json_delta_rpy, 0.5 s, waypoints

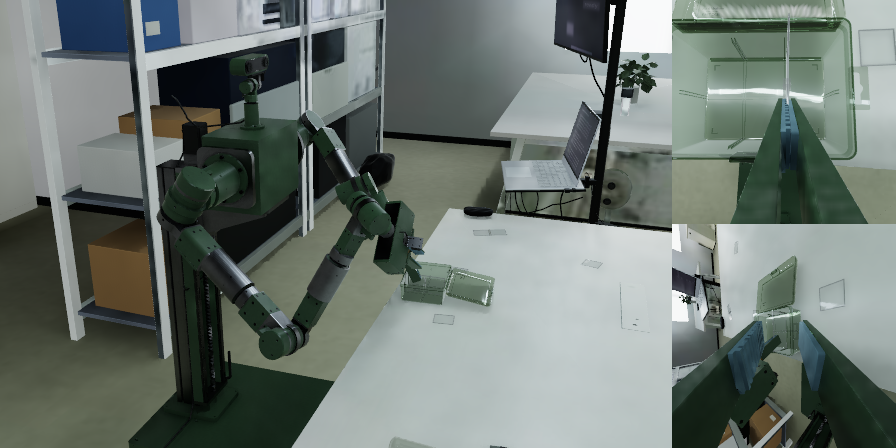R 583 -171 164, 33 66 -67, 1 -71 -70, 32. L 555 -34 53, 46 3 -89, 4 -100 -1, 1. Base. Camera 893 -1713 822, -30 89 -34, 95 32 0

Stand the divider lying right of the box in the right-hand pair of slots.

{"right": {"position": {"x": -0.2, "y": 0.1, "z": 0.0}, "rotation": {"roll": 0.0, "pitch": 0.0, "yaw": 0.1}}, "left": {"position": {"x": -0.5, "y": -0.7, "z": -2.7}, "rotation": {"roll": -0.1, "pitch": 0.0, "yaw": 0.0}, "grip": 0.00}}
